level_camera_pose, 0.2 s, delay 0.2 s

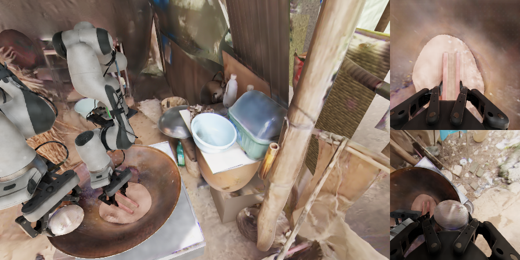R -360 559 291, 16 99 -7, -42 0 -91, 82. L -335 823 523, 17 98 -9, -50 1 -87, 47. Camera 907, 0 63 78, 100 0 0
R410640323516599493458500409082 L416706381517598491450501413047

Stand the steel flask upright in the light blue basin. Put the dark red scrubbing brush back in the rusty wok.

R410640323516599493458500409042 L416708380520597488450500413006
